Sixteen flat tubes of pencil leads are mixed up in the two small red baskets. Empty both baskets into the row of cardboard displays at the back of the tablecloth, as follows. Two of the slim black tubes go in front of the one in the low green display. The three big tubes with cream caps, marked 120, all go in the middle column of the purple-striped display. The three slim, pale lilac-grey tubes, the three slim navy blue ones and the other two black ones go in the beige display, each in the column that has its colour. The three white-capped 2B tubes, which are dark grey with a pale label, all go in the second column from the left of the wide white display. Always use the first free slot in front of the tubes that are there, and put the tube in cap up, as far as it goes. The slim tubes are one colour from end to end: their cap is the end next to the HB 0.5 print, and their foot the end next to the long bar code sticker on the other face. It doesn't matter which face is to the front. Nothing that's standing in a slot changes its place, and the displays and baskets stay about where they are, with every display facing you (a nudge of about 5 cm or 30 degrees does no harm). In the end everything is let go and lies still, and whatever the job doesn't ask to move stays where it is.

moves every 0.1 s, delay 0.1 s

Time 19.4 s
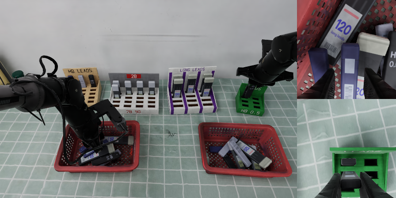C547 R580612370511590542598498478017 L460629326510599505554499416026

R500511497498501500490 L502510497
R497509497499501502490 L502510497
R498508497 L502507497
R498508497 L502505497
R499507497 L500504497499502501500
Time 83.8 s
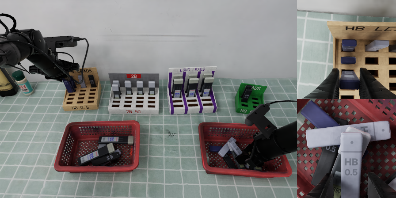C547 R562632316468593518576514563032 L425613382496589545600501506017

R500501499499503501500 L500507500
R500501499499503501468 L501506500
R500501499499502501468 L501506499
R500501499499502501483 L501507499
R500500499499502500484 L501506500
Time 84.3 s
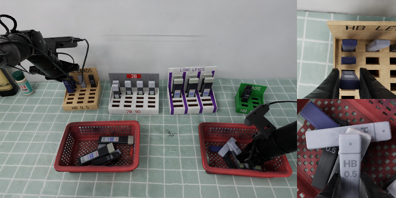C547 R562632316468593518576514563017 L425613382496589545600501506017

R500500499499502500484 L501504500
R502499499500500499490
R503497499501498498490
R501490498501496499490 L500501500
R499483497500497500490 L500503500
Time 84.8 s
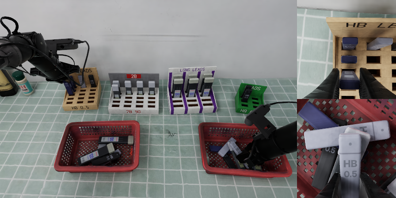C547 R562632316468593518578515561017 L425615382496590544600501506017

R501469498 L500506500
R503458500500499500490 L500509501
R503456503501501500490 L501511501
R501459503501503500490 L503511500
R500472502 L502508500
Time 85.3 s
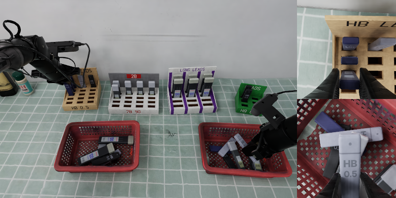C547 R562621316468593518577515562017 L424617382496589545600502506017

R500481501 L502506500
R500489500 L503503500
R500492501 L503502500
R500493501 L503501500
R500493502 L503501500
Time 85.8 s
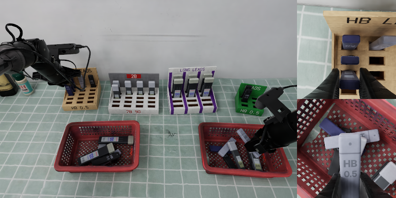C547 R562616316468593518579516559017 L424619382496589545600502506017

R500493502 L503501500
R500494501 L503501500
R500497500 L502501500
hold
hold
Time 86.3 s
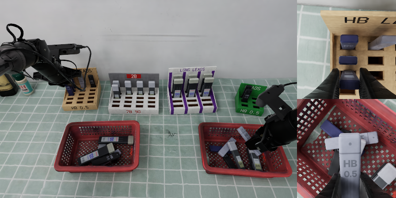C547 R562615316468593519578515560017 L425619382496589545600502506017

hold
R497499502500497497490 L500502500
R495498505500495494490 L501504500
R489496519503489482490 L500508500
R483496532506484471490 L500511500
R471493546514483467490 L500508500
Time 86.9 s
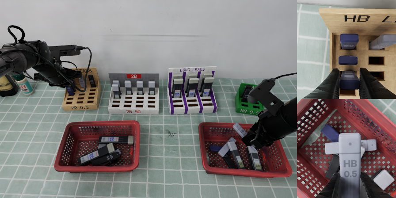C547 R559613320478596518573504568017 L425621382496589544600502506017

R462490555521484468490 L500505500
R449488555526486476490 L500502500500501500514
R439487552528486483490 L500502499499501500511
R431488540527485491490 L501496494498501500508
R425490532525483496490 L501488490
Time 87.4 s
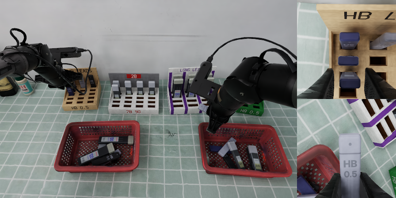C547 R541609339507589544548458577017 L425622382496589545600502505027

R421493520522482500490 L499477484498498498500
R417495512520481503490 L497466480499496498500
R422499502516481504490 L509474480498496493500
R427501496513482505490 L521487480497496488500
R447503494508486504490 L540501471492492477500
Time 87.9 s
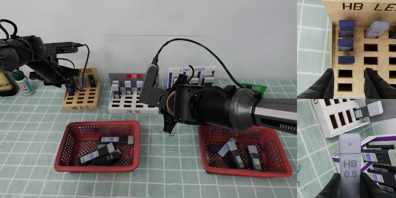C547 R510607345493573568528436571017 L426615377498590543600499507027

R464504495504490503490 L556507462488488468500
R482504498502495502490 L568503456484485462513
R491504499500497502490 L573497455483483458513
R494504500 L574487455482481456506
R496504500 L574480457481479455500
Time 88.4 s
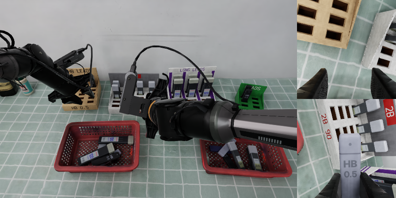C547 R499607344484568572523432570017 L450617361532590530587460529039

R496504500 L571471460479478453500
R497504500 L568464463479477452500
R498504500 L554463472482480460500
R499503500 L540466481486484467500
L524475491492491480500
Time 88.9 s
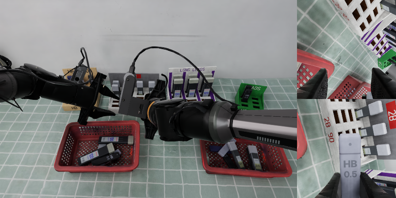C547 R498608344483568571523433570017 L475608347569567526538434565040

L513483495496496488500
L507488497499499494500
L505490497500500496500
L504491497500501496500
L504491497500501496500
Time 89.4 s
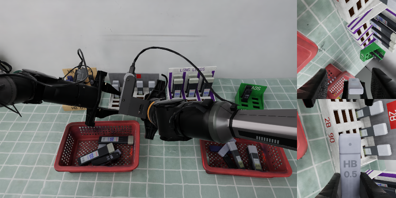C547 R498608344482568571523433570017 L479605346575560529526434571040

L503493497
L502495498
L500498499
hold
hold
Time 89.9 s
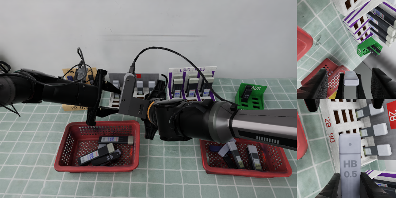C547 R498608344482568571523433570017 L480603346577558528525433570040

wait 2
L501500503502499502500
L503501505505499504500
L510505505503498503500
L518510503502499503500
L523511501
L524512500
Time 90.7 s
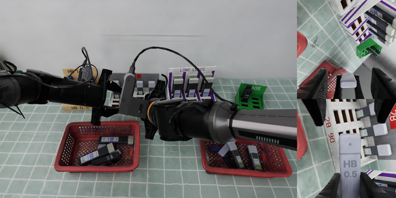C547 R498608344482568571523433570017 L483603346576558530525432568040

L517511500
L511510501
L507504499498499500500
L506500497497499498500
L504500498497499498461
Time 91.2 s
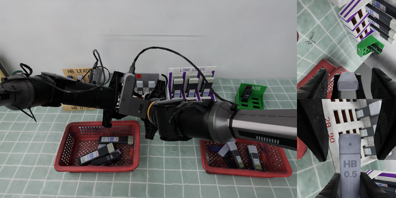C547 R498608344482568571523433570017 L490604346576558530526431568040

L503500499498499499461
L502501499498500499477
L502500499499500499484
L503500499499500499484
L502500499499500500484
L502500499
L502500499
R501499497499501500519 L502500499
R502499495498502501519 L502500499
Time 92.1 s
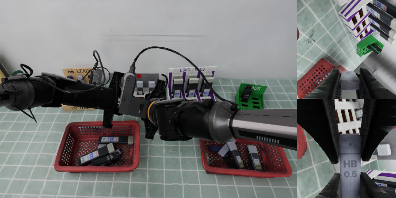C547 R498608344482568571523433570019 L490604345576558530524432569017

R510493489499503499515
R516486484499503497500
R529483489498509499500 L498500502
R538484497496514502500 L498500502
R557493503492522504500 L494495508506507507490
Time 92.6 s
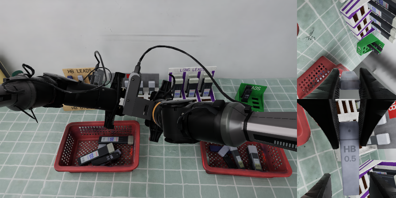C547 R502606340485570570524434571035 L491604345576558529524433570017

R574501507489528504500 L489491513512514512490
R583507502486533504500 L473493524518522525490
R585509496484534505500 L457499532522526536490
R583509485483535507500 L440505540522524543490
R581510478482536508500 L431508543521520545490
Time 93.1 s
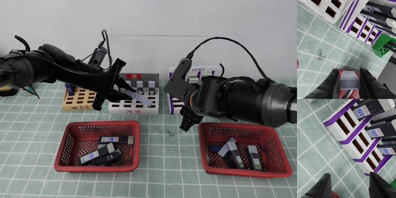C547 R532606341508581559558448563035 L484600353565572525559432543017

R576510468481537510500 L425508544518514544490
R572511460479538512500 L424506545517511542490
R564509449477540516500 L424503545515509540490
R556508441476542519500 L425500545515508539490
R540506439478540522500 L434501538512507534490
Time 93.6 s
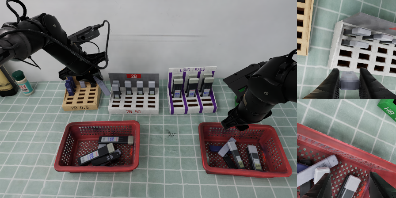C547 R562610328518595526592474530035 L455602370522591535595472513017

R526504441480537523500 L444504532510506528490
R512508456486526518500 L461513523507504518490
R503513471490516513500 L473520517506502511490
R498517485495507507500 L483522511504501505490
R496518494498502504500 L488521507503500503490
